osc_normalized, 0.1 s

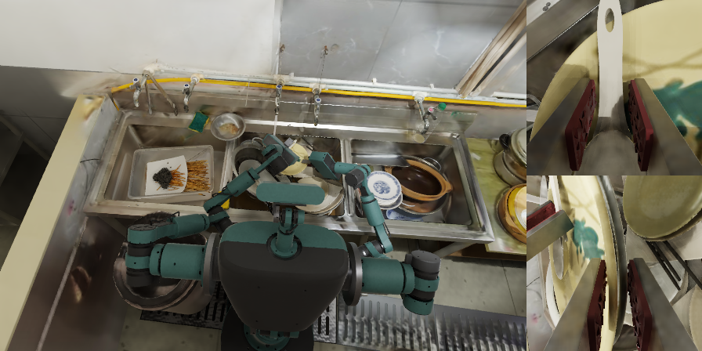R 521 -109 276, 41 71 -58, -12 -59 -80, 11. L 580 -25 284, 54 -30 -79, -63 -77 -14, 17. Camera -175 50 1464, 46 2 -89, 7 -100 2

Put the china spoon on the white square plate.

[0.000, 0.000, 0.000, 0.000, 0.000, 0.000, 1.00, -0.005, 0.009, 0.049, 0.000, 0.000, 0.000, 1.00]
